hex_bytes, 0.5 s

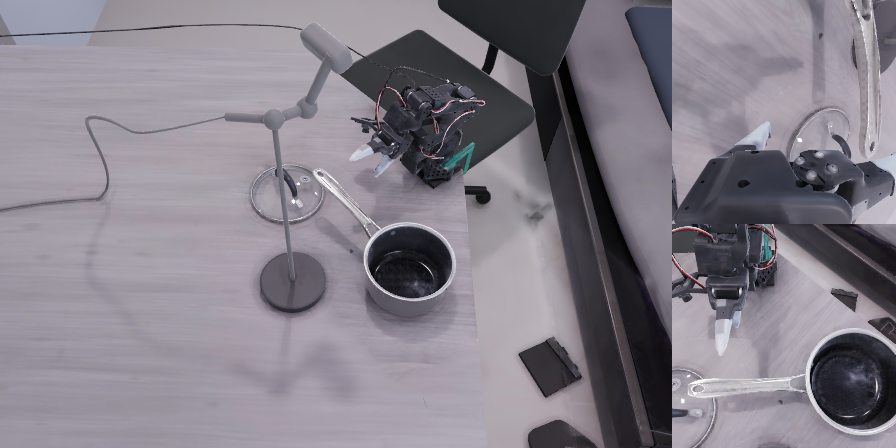R 73 847 727, -43 85 -30, -68 -52 -52, 95. Camera 930, 0 81 58, 100 0 0

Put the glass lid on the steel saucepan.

559AAE80586D6379398FF
